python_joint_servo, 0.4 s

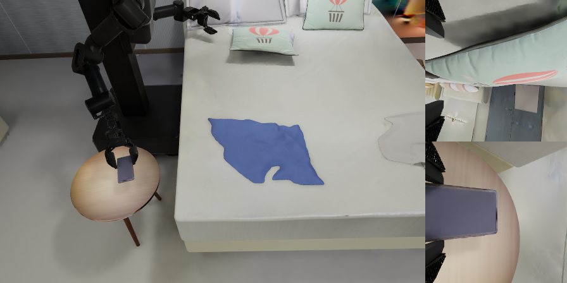R joints 50 -1 -56 -97 -60 27 -13, -82 -684 -32, 17 -63 -76, -97 -25 -1, 76. L joints 16 21 37 -88 119 65 8, 403 346 136, 84 -50 -21, 23 -1 97, 82. Camera 400 -1508 1110, -3 65 -76, 100 0 -5
right.servo_j([0.880, -0.014, -0.984, -1.697, -1.053, 0.470, -0.230])
right.gripper.move(0.076)
left.servo_j([0.278, 0.365, 0.650, -1.537, 2.070, 1.134, 0.145])
left.gripper.move(0.082)

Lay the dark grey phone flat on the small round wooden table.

right.servo_j([0.896, -0.032, -0.918, -1.563, -1.097, 0.346, -0.223])
right.gripper.move(0.035)
